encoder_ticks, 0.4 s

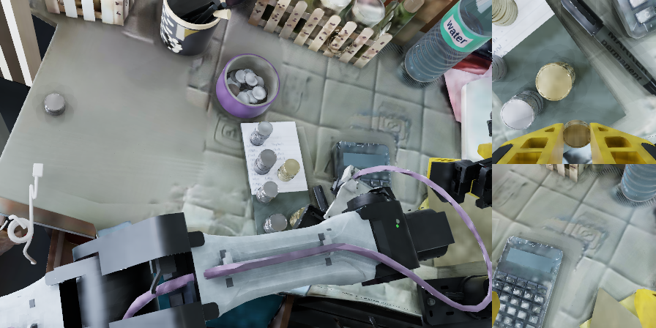R joints 33 37 34 -46 13 15, 197 -318 153, 66 15 -74, 23 -97 0, 93. L joints -82 141 128 -68 -13 -50, 104 -104 62, 24 -12 -96, -52 -85 -3, 18. Camera 4 192 722, 30 -29 -91, -9 -96 27
2421,2467,2436,1522,2199,2215,93,1110,3652,3504,1272,1903,1483,18

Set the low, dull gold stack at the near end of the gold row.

2298,2447,2432,1484,2078,2091,94,1100,3674,3505,1301,1914,1503,0
